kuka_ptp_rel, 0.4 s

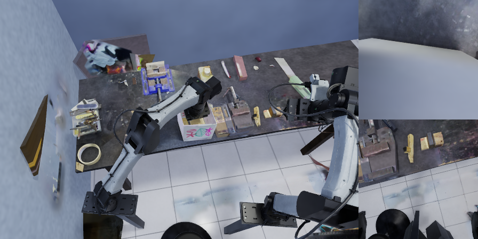R joints -13 77 99 -85 -7 -10, 275 -350 311, 48 3 -88, 0 -100 -3, 98. L joints -43 138 132 -79 -8 -61, 373 -8 87, 16 4 -99, 31 -95 1, 42. Camera -142 26 927, 51 3 -86, 7 -100 0

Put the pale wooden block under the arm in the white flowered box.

R: GRIP(98.2)
L: PTP_REL {A1 -0.02, A2 -0.09, A3 -0.28, A4 0.11, A5 0.00, A6 0.00}
L: GRIP(0.0)
